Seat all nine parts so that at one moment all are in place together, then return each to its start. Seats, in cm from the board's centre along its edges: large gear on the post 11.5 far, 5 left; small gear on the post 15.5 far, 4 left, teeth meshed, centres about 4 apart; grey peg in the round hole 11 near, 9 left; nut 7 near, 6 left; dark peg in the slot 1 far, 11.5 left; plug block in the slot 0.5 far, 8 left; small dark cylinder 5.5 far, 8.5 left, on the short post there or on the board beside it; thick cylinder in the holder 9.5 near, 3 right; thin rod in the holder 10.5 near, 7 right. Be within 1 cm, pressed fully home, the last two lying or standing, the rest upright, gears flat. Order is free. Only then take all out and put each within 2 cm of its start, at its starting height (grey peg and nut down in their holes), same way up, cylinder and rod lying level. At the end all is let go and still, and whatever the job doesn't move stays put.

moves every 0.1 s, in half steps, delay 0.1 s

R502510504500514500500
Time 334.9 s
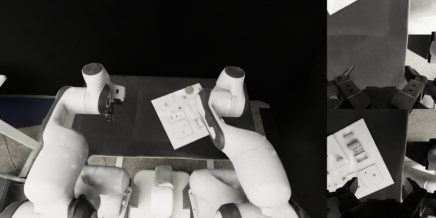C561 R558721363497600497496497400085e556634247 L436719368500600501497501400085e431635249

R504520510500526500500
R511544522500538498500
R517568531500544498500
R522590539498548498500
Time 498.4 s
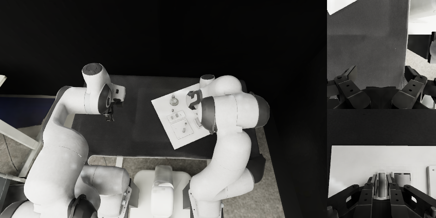C561 R568786388514594469409500459018e553639327 L436719368500600501497501400085e431635249

R496494504
R496494502
R496496500
R496496500
R496498500
hold
R498500500
hold
hold
R498502500
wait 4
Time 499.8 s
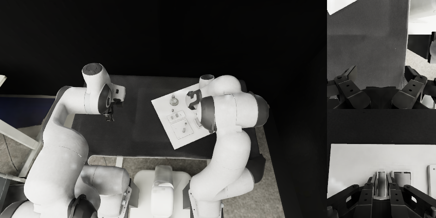C561 R568786389514594469409500459018e553640328 L436719368500600501497501400085e431635249

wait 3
R502504502
R502506502
R502508502
R500508502
R500508502
R500506500
R500506500
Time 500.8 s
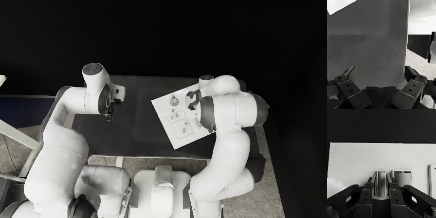C561 R568787389514594469409500459018e552640329 L436719368500600501497501400085e431635249

R500504500
R500504500
R500504500
R500504500
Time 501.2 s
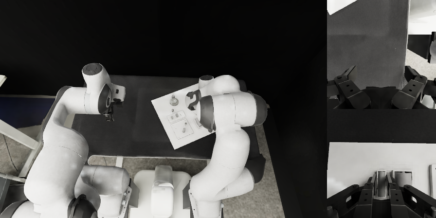C561 R568788389514594469409500459018e552641329 L436719368500600501497501400085e431635249

R500504500
R500504500
R500504500
R500504500
R500504502
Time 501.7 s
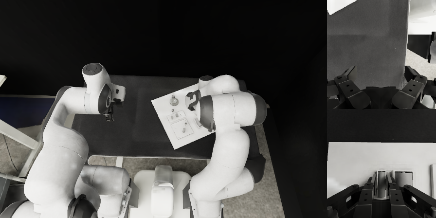C561 R568789389515594469409501459018e552641329 L436719368500600501497501400085e431635249

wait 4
R500502500
hold
R500502500500502502482
R500502500500502502482
R500502500500500502483
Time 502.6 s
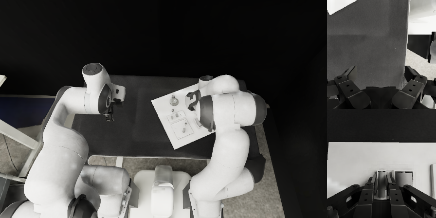C561 R568789389514594469409501459013e552641330 L436719368500600501497501400085e431635249

R500502498500500502487
R500502498500500502487
R500502498500500502487
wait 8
R500482500
R500460500
R500434500
R500406500
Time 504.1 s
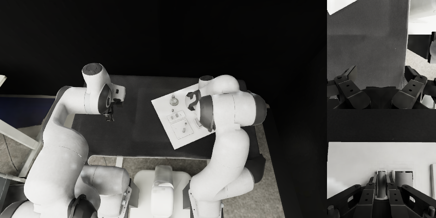C561 R568787389514594468409500460013e553640328 L436719368500600501497501400085e431635249

R516414509
R531432517
R567476531
R600518542
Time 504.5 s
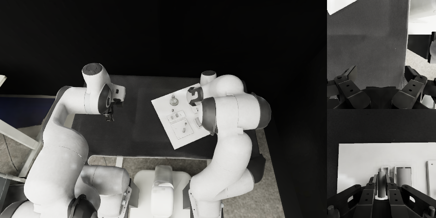C561 R572780393513595471408501461013e555640328 L436719368500600501497501400085e431635249

R602536539494498500490
R590546540494498500490
R553540530496496500490
R521526519496496500490
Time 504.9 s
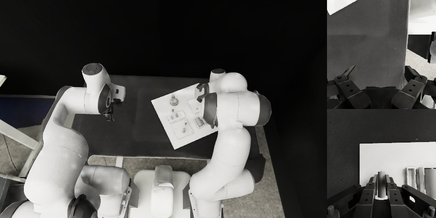C561 R585786398514594469407501462013e557643333 L436719368500600501497501400085e431635249

R500510508498494502490
R492498504498496504490
R492492502
R492492500
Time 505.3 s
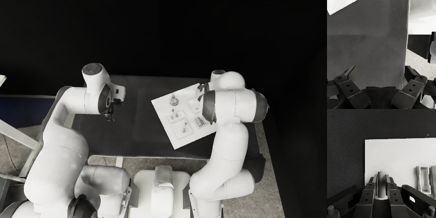C561 R586789399515594468408502462013e557647337 L436719368500600501497501400085e431635249

R492494498
R492496498
R492498498
R492498498
R492498498500496504490
R492500498500496504490
R492500498500496504490
R492502498
R492502498
R492502498
R492502498
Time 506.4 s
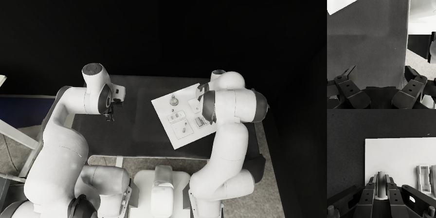C561 R586789399515594468408501461013e557647337 L436719368500600501497501400085e431635249

R492502498
R492502496
R492502496
R494502496
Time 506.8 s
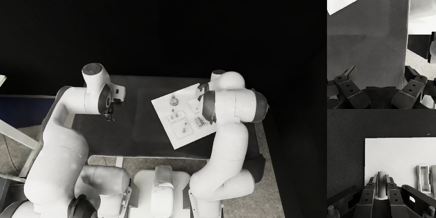C561 R586789399514594469408501461013e557647337 L436719368500600501497501400085e431635249

R494502496
R494502496498498502519
R494502496498498500519
R494502496500500500519
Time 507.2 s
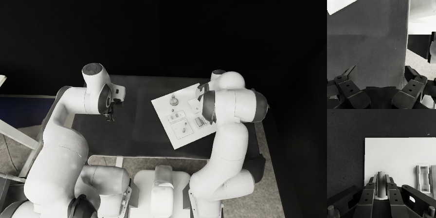C561 R586789399514594469408500460022e557647337 L436719368500600501497501400085e431635249

R498500496500500500510
R504494498
R506490500
R506488500
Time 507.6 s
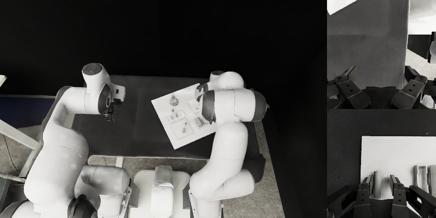C561 R585791399514594468409499460032e557647337 L436719368500600501497501400085e431635249

R506488500
R506488500
R504490500
R502490498
R500474498
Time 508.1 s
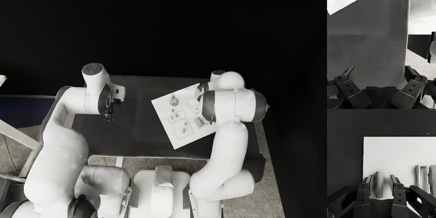C561 R586790400514594469408500460032e557647337 L436719368500600501497501400085e431635249

R498456494
R494436490502500502500
R491420488506500504500
R461436474514498507513
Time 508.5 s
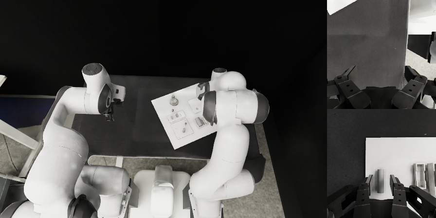C561 R585783401513595471408500461032e557643332 L436719368500600501497501400085e431635249

R434458457520498509513
R391482437527496513512
R356498422529498515500
R354502422529500515500
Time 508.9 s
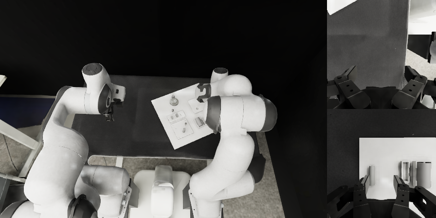C561 R575778397508598483409500459045e557636322 L436719368500600501497501400085e431635249

R365500428531502515500
R410496448527502511500
R448496464522504509500
R479512481512504505500
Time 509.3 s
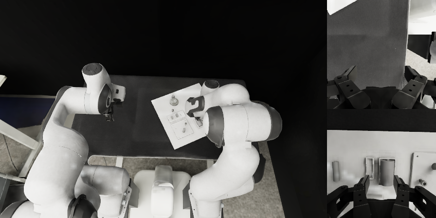C561 R558779389502600497409500458045e555632313 L436719368500600501497501400085e431635249

R494530492506504504500
R496542498
R496548500
R496546502
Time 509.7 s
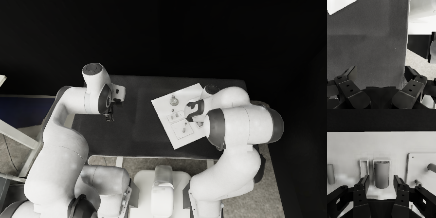C561 R557781387500600500408500460045e555632312 L436719368500600501497501400085e431635249

R498538504
R498530504
R498522506
R498518508
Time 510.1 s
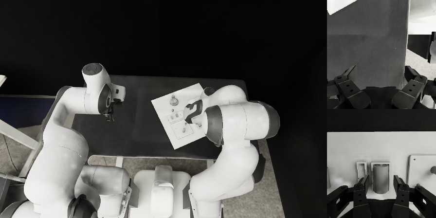C561 R557784386500600500408500460045e554633315 L436719368500600501497501400085e431635249

R498516508
R498518508
R498518508
R500520508
R500520508
R500520508
R498520508
R498520508
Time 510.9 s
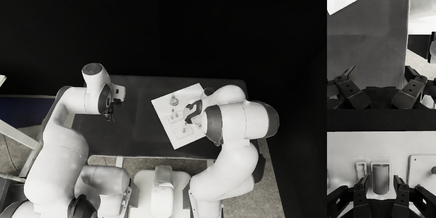C561 R557785386500600500408500460045e554633316 L436719368500600501497501400085e431635249

R500518508
R500514510
R500510510
R501506512
